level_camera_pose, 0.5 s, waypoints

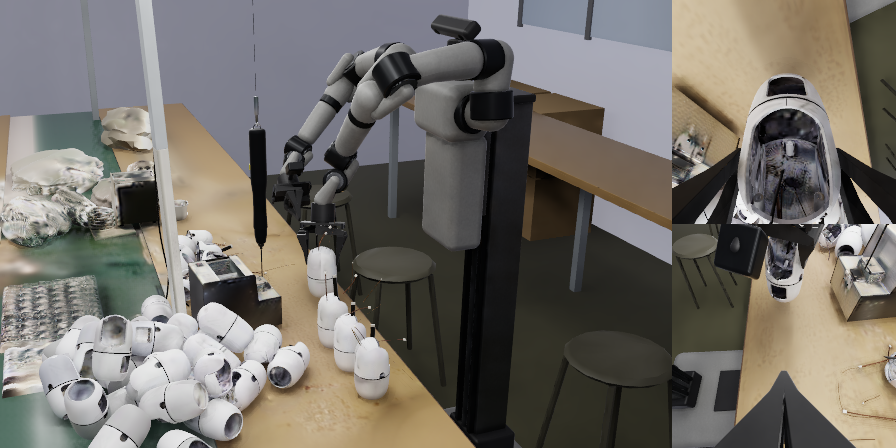R -98 698 1970, 25 51 -83, -96 -1 -29, 0. L -33 732 1755, -2 96 -29, 99 -1 -11, 67. Camera 857, 0 34 94, 100 0 0
R476675742525551417404499471000 L492683689498596471599499489067

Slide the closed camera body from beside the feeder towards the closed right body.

L491683679484596476581499441057
